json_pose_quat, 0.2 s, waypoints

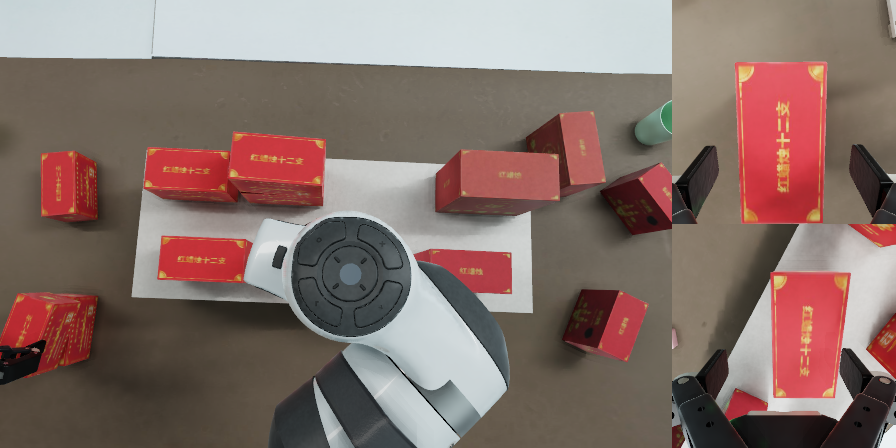R 478 -3 286, -1 0 -100, 88 47 0, 87. L 383 491 172, 17 -5 -98, -28 -96 1, 88. Camera 473 13 876, 14 -3 -99, 1 -100 3
{"right": {"position": [0.478, -0.003, 0.286], "rotation": [0.003, -0.512, -0.859, 0.000], "gripper": 0.087}, "left": {"position": [0.383, 0.491, 0.172], "rotation": [0.015, 0.986, -0.138, 0.087], "gripper": 0.088}}

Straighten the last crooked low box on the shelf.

{"right": {"position": [0.495, 0.009, 0.272], "rotation": [0.001, -0.513, -0.858, -0.004], "gripper": 0.088}, "left": {"position": [0.384, 0.491, 0.173]}}
